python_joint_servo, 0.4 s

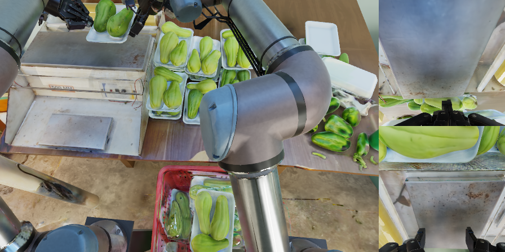R joints 111 -40 44 -111 -54 -60, 713 286 238, 2 64 -77, -100 4 0, 61. L joints 104 -54 63 -92 -136 107, 707 422 251, 9 -73 -68, 100 4 8, 0. Camera 74 2 752, 44 8 -89, 9 -100 -5
right.servo_j([1.942, -0.702, 0.761, -1.946, -0.947, -1.045])
right.gripper.move(0.061)
left.servo_j([1.818, -0.935, 1.093, -1.598, -2.381, 1.875])
left.gripper.move(0.000)

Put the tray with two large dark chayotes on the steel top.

right.servo_j([1.985, -0.643, 0.686, -1.962, -0.963, -0.989])
right.gripper.move(0.060)
left.servo_j([1.866, -0.900, 1.045, -1.538, -2.374, 1.944])
